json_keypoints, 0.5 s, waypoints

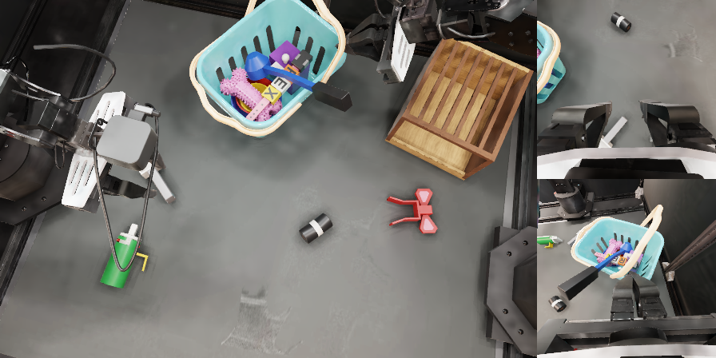R 284 -48 160, 2 82 -58, 100 -5 -3, 0. L 2 172 169, 0 -50 -87, -100 0 0, 44. Camera -115 -29 700, 28 8 -96, 24 -97 -1
{"right": {"points": [280.7, -146.5, 229.3, 273.6, -47.8, 160.6, 293.5, -48.9, 160.0]}, "left": {"points": [2.8, 231.7, 272.8, -29.4, 172.0, 168.8, 34.1, 171.7, 168.7]}}

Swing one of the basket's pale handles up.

{"right": {"points": [241.2, -112.6, 254.0, 235.2, -12.9, 186.7, 255.2, -13.6, 186.8]}, "left": {"points": [2.7, 231.8, 272.7, -30.0, 172.0, 168.8, 34.3, 171.8, 168.6]}}
